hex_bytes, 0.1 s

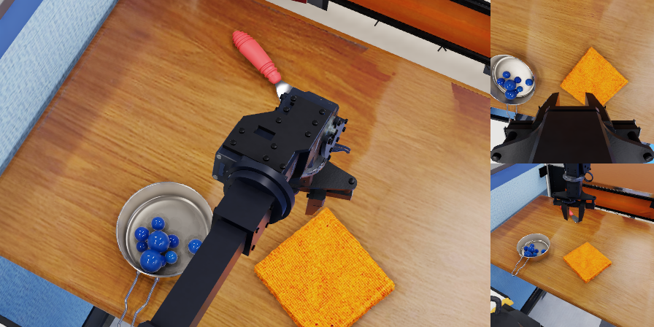R 43 633 257, 0 100 3, 98 0 -20, 28. Camera 779, 0 91 42, 100 0 0

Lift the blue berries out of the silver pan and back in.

7E97548477F57FF7927FC
